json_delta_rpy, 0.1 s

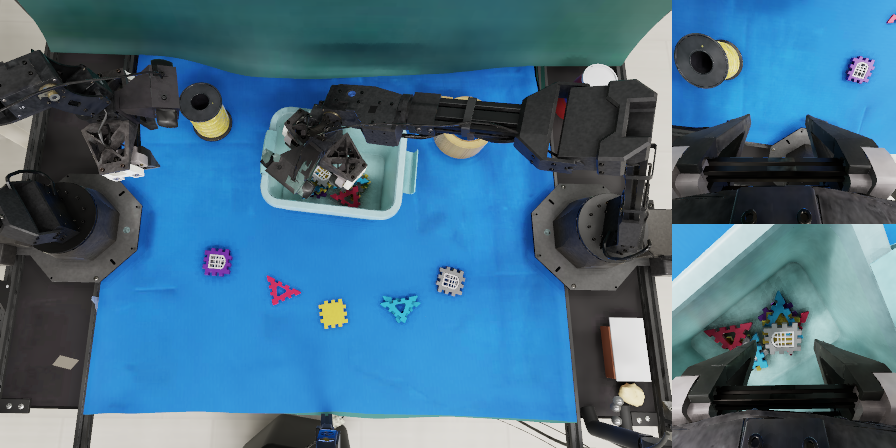R 111 39 68, -11 15 -98, 64 77 5, 60. L 103 297 184, 3 -20 -98, -99 -15 0, 60. Camera -158 20 819, 21 -2 -98, 1 -100 2

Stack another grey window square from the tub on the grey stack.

{"right": {"position": {"x": 0.0, "y": 0.7, "z": -4.0}, "grip": 1.00}, "left": {"grip": 1.00}}
